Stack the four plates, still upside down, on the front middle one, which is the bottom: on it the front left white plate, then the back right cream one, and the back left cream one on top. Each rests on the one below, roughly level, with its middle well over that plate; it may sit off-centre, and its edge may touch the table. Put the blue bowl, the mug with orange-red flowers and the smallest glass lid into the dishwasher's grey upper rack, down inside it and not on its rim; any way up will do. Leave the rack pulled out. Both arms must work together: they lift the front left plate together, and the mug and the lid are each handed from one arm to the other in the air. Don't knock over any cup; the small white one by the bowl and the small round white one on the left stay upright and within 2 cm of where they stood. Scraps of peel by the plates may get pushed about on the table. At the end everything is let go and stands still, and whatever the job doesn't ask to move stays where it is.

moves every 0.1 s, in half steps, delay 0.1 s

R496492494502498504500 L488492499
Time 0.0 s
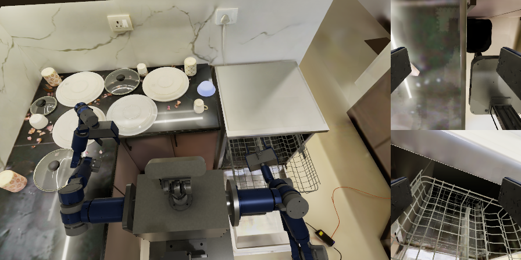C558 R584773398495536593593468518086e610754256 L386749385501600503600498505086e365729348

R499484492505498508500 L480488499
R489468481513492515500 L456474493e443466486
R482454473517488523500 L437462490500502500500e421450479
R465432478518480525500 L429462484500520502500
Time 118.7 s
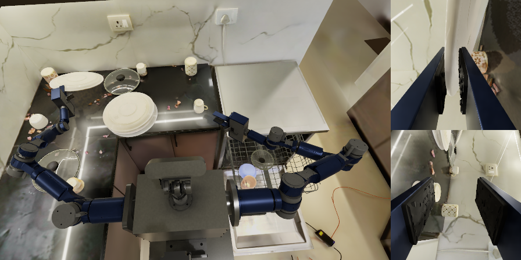C558 R525725411422513561490401509040e650696336 L303730469462506592503600494009e337685337

L502520500500500500492
L502514500500500500492
L500510500
L507498488
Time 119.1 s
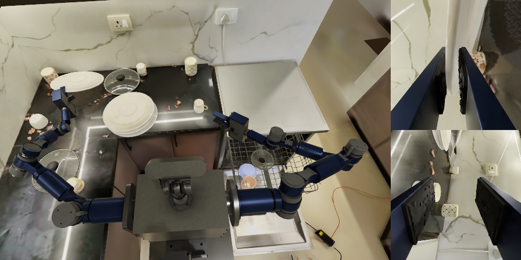C558 R525725411422513561490401509040e650696336 L303732469462505592503600496008e338686338

L515494477
L524484463
L531478450502500498492
L536474444
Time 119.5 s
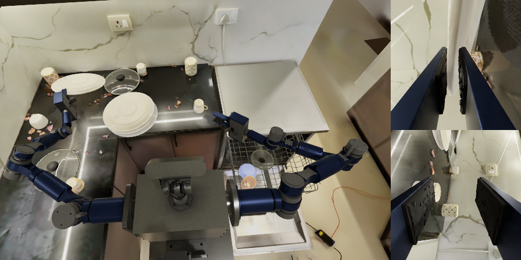C558 R525725411422513561490401509040e650696336 L308731463462506592502600494008e334684333

L540472440
L548472439504498498492
L554476437504498498492
L568484438504496498492
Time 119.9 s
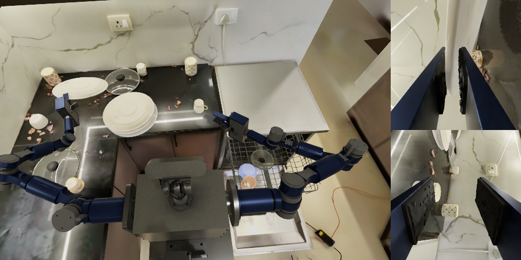C558 R525725411422513561490401509040e650696336 L318727449462505592502600495008e328681324

L580488437504494498492
L588492437504494498492
L594494440504494498492
L594498442504494500492
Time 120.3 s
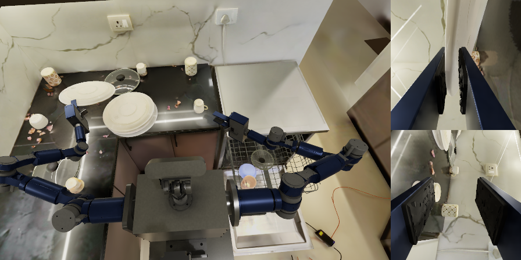C558 R525725411422513561490401509040e650696336 L336724435457503590503600498008e328681324

L590498442504494500492
L594502444502496500492
L595502448504496500492e567504582
L595506454504496500492e583514589
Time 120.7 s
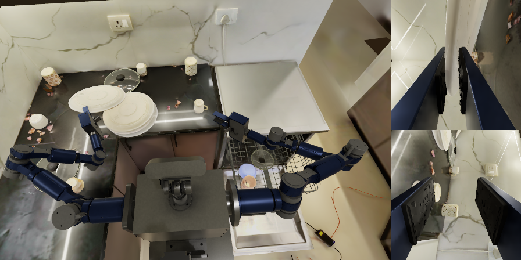C558 R525725411422513561490401509040e650696336 L355724423453500588502600501008e338682337

L599508460504496500492
L598514466506494500492
L598518470506496500492
L602520472506496498492
